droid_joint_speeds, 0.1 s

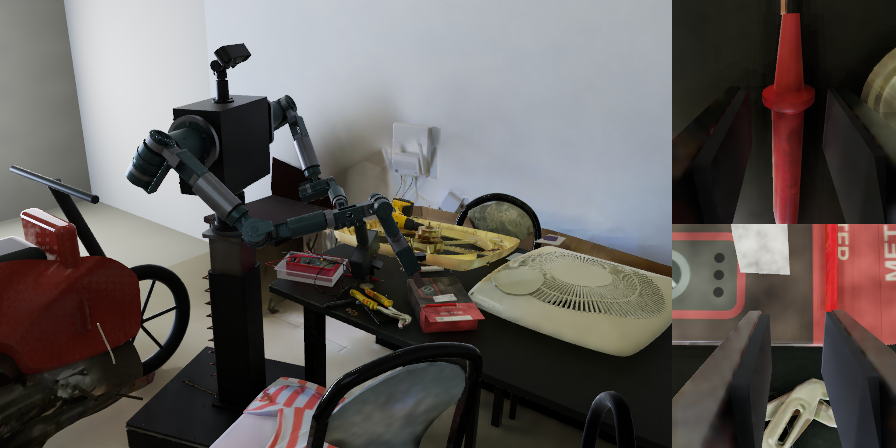R joints -38 87 52 -59 30 75 4, 668 -103 138, 41 21 -89, 46 -89 0, 18. L joints -121 -112 153 -54 -6 110 -56, 452 125 21, 0 43 -90, -8 -90 -43, 27. Camera 979 -1680 897, -32 88 -34, 94 34 0

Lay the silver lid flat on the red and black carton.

[0.00, 0.00, 0.00, 0.00, 0.00, 0.00, 0.00, 0.78, -0.11, -0.07, -0.03, -0.04, -0.07, 0.21, 0.00, 0.69]
